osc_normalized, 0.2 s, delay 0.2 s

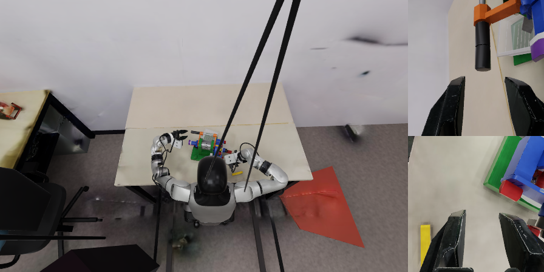R 217 -104 108, 6 50 -86, 93 28 22, 28. L 367 151 172, 49 -80 -35, -49 8 -87, 32. Camera -179 24 1119, 49 2 -87, 1 -100 -1

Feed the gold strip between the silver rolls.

[-0.060, -0.072, -0.065, -0.195, 0.018, -0.008, 0.33, 0.000, 0.000, 0.000, 0.000, 0.000, 0.000, 0.22]
